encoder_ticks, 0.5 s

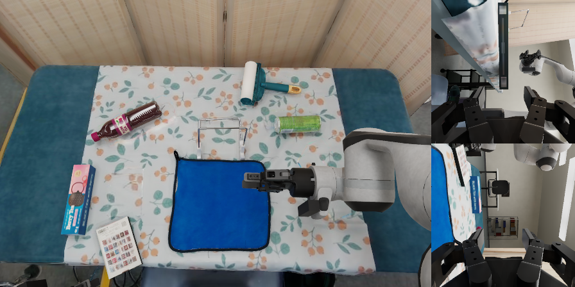R joints -18 19 3 -143 76 87 63, 400 -96 183, 2 100 0, 0 0 100, 55. L joints 59 51 18 -139 -45 86 61, 145 338 10, 46 -89 0, -1 0 100, 55. Camera 215 -20 853, 39 1 -92, 1 -100 -1
1843,2269,2083,426,2918,3037,2762,55,2723,2628,2251,471,1536,3025,2739,55

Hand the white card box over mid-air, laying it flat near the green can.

1843,2269,2083,426,2918,3037,2762,55,2682,2597,2192,378,1450,3096,2760,51
